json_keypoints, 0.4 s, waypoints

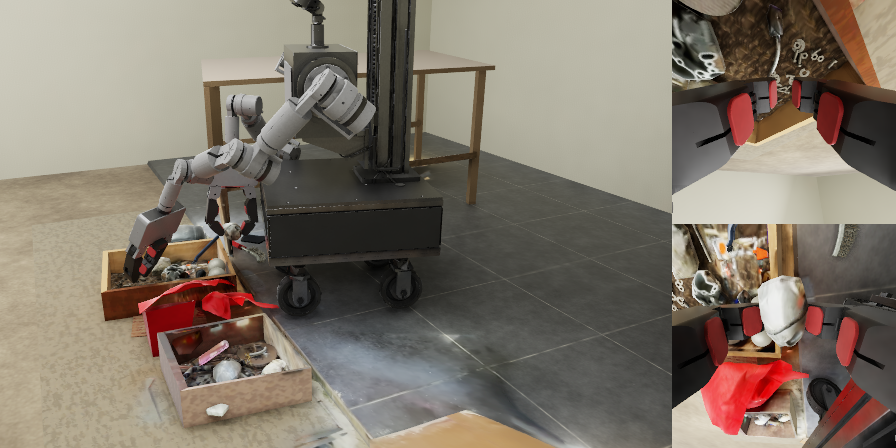R 367 -156 168, 6 11 -99, -99 -14 -7, 34. L 682 -48 82, 41 -29 -87, 63 78 3, 40. Base. Camera 332 1919 949, -15 -93 -34, -99 16 0
{"right": {"points": [359.7, -169.1, 287.2, 393.2, -152.6, 170.0, 339.9, -160.3, 166.1]}, "left": {"points": [633.1, -13.3, 185.9, 700.8, -25.0, 83.1, 663.0, -71.7, 81.0]}, "base": [0.0, 0.0, 0.000]}

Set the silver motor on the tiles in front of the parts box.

{"right": {"points": [359.8, -169.4, 287.5, 388.7, -153.5, 170.0, 344.8, -159.9, 166.8]}, "left": {"points": [615.0, -9.0, 228.0, 690.2, -12.5, 125.6, 637.2, -77.2, 123.1]}}
